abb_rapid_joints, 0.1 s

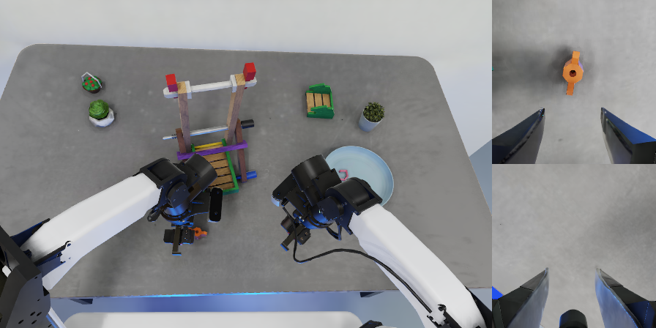R joints 29 79 66 -63 2 -18, 253 -174 132, 18 9 -98, 71 -70 7, 37. L joints -42 101 79 -63 -1 51, 258 77 86, 3 -5 -100, -100 4 -4, 47. Camera 3 -1 842, 48 -7 -88, -1 -100 8
T_ROB_R: MoveAbsJ [29.3,78.7,65.6,-62.7,1.5,-17.6], vmax, fine, tool0;
T_ROB_R: g_MoveTo 36.8;
T_ROB_L: MoveAbsJ [-41.8,101.2,78.7,-62.7,-0.6,51.3], vmax, fine, tool0;
T_ROB_L: g_MoveTo 47.2;

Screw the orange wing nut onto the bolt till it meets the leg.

T_ROB_R: MoveAbsJ [29.4,78.0,65.4,-62.7,1.1,-17.8], vmax, fine, tool0;
T_ROB_L: MoveAbsJ [-43.3,104.6,81.3,-64.0,-0.8,54.3], vmax, fine, tool0;
T_ROB_L: g_MoveTo 48.0;
